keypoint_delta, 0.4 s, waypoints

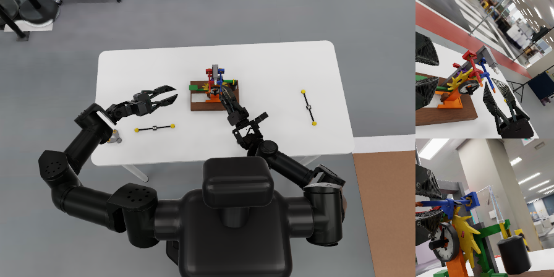R 50 1085 565, -48 -17 86, -36 93 -2, 17. L -146 1064 534, 82 31 47, 22 59 -78, 17. Camera 1250, -1 95 30, 100 1 0

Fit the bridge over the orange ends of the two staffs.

R505501490501495501498503501 L492500496501522478496497514
